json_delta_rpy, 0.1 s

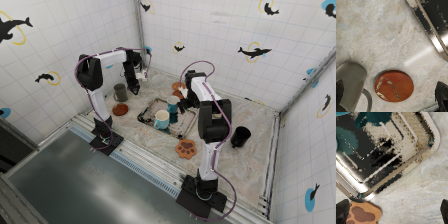R 319 -70 151, 16 9 -98, 81 -58 7, 96. L 308 324 147, 2 -1 -100, -61 -79 -1, 95. Camera -249 -264 783, 58 34 -74, 51 -86 0

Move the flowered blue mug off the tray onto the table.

{"right": {"position": {"x": 10.4, "y": 23.0, "z": -0.4}, "rotation": {"roll": 1.9, "pitch": -0.5, "yaw": -0.9}}, "left": {"position": {"x": -15.0, "y": -15.5, "z": 1.6}, "rotation": {"roll": 0.0, "pitch": 0.2, "yaw": -1.6}}}
